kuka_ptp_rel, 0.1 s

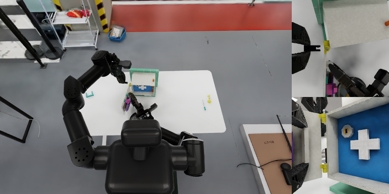R joints -24 -15 66 -84 -121 -27 14, 530 113 119, 84 54 0, 0 1 -100, 70. L joints -97 30 -99 -62 22 17 -78, 587 152 220, -5 -25 -97, -98 22 -1, 13. Camera -122 -30 1256, 49 1 -87, 1 -100 -1

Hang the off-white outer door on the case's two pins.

R: GRIP(28.9)
L: GRIP(0.0)
